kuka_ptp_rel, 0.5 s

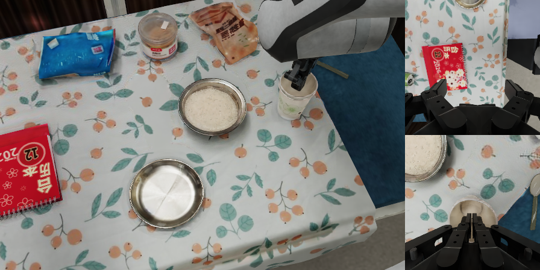R joints -7 8 1 -142 0 149 -92, 468 -298 99, -2 1 -100, 65 -76 -2, 2. L joints 0 -41 -1 -154 0 113 45, 327 244 309, -1 2 -100, -100 2 1, 85. Camera 6 25 814, 47 -13 -87, -25 -97 1

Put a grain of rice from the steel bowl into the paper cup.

R: PTP_REL {A1 0.31, A2 -0.06, A3 -0.36, A4 -0.05, A5 0.08, A6 -0.02, A7 -0.10}
R: GRIP(0.4)
